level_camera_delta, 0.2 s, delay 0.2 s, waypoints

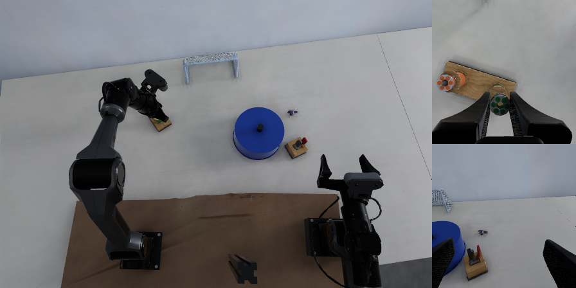R 341 779 221, 1 27 96, 100 1 -1, 100. L -209 888 431, 19 95 23, 77 -1 -63, 22. Camera 991, -1 95 33, 100 1 0

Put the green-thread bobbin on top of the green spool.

R500500500 L498502501501499500490
